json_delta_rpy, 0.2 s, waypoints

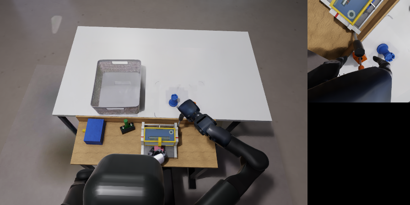R 481 -214 187, 16 3 -99, 74 65 14, 52, tips -18 87 169, -19 155 180, -22 93 113, -40 97 114, -58 100 109. L 351 -93 -26, 94 -2 -35, -3 -100 -3, 53, tips -12 100 158, -12 175 163, 3 107 105, 22 112 108, 41 115 108. Camera 29 -47 1141, 48 -1 -88, 2 -100 2

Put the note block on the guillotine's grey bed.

{"right": {"position": {"x": -0.3, "y": 0.1, "z": -0.6}, "rotation": {"roll": 0.3, "pitch": -0.1, "yaw": 0.0}, "grip": 0.63, "thumb": {"thumb_x": 0.0, "thumb_y": -0.2, "thumb_z": 0.0}, "index": {"index_x": 0.0, "index_y": 0.2, "index_z": 0.0}}, "left": {"position": {"x": 7.5, "y": -1.3, "z": 0.0}, "rotation": {"roll": 0.0, "pitch": 0.1, "yaw": 0.2}, "grip": 0.05, "thumb": {"thumb_x": 0.0, "thumb_y": -0.2, "thumb_z": 0.0}, "index": {"index_x": 0.0, "index_y": -0.1, "index_z": 0.0}}}
